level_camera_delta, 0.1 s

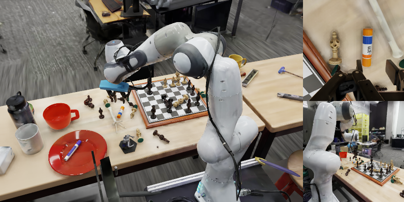R -167 881 1052, 0 100 0, -98 0 19, 43. Camera 965, 0 64 77, 100 0 0

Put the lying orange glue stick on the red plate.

R500503500500500500499
